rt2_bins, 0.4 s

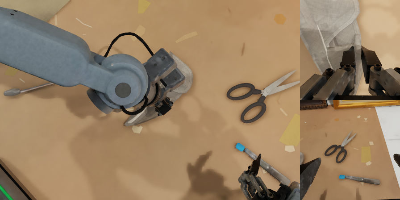R 427 -312 240, 78 26 -57, 29 -96 -3, 101. L 416 -39 32, 32 -12 -94, -14 -99 8, 9. Camera 194 -197 960, 20 20 -96, 70 -71 0

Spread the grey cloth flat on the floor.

0 128 128 128 128 128 128 0 129 121 122 132 126 125 255
